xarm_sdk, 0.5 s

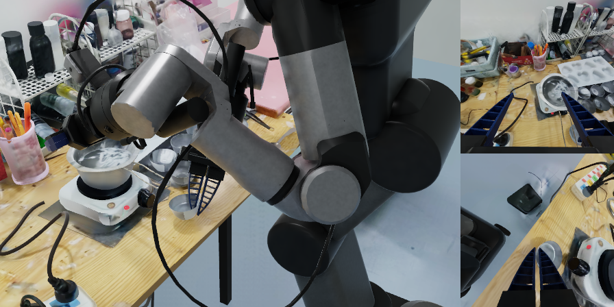R 185 198 31, -6 63 -77, 83 46 31, 6. L 334 321 228, 78 -20 -60, -25 -97 -1, 102. Camera -274 895 746, 39 -72 -58, -88 -48 0
right.set_servo_cartesian([185.0, 197.5, 30.9, 157.9, -33.5, 131.6])
right.set_gripper_position(47)
left.set_servo_cartesian([333.8, 321.1, 228.2, -179.3, -53.2, -15.3])
left.set_gripper_position(850)

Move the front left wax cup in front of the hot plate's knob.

right.set_servo_cartesian([181.9, 200.1, 19.4, 158.2, -33.6, 131.8])
right.set_gripper_position(0)
